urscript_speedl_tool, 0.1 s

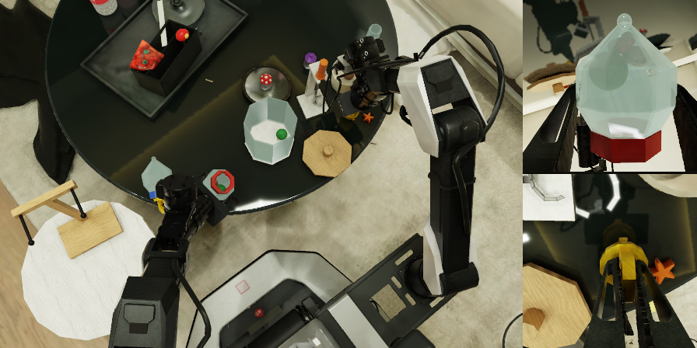R 221 938 454, -8 97 21, 93 0 37, 8. L -95 907 247, 35 65 67, -69 -30 66, 66. Camera 992, 0 96 29, 100 0 0

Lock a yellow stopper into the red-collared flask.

speedl(in_tool([-0.113, -0.068, -0.066, 0.10, 0.09, 0.19]), a=5) # right
rq_move(255) # right
speedl(in_tool([0.000, 0.000, 0.000, 0.00, 0.00, 0.00]), a=5) # left
rq_move(124) # left
